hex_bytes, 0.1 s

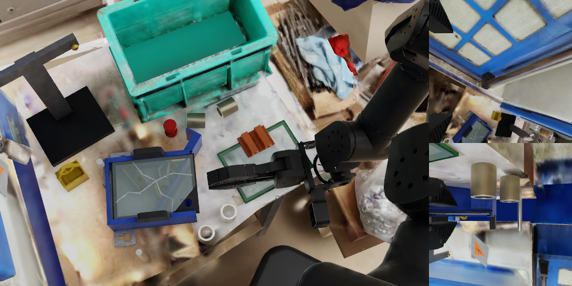R -1 971 283, -99 0 -16, 0 -100 0, 23. L -174 492 -144, -45 82 36, 62 -1 79, 108. Camera 1032, 0 94 35, 100 0 0

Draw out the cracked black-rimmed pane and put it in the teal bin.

7FE7FA7FA800800800CAA800800800800800800000
